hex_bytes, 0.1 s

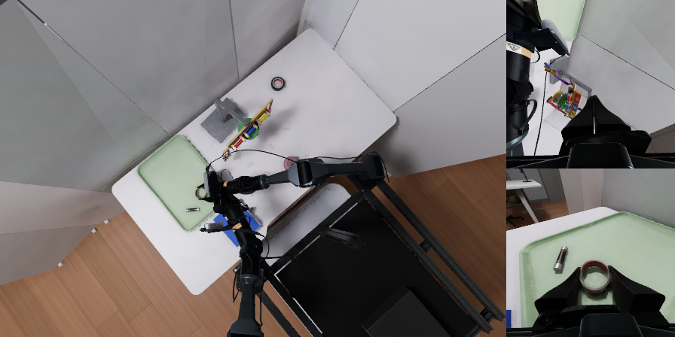R -222 1263 69, -88 46 -11, -12 1 99, 44. L -101 1009 64, -43 27 86, -56 -83 -2, 0. Camera 1284, 0 99 14, 100 0 0

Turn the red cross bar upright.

800800800800800800FFF800800800800800800FFF
